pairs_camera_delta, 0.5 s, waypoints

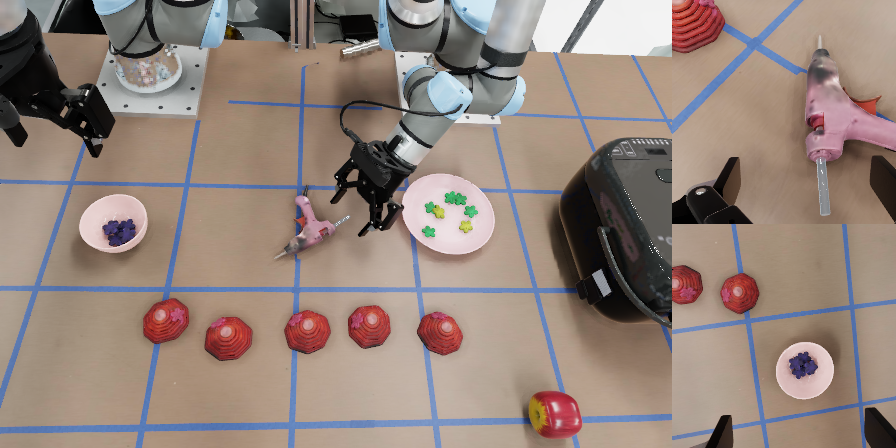R -344 -95 542, -15 51 85, -99 -14 -9, 87. L 21 -9 867, -56 68 47, -60 -73 34, 87. Camera 802, 7 -49 -87

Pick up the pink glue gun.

L: position x=-7 y=-14 z=+9 rotation rx=-2.1 ry=+0.6 rz=+2.6
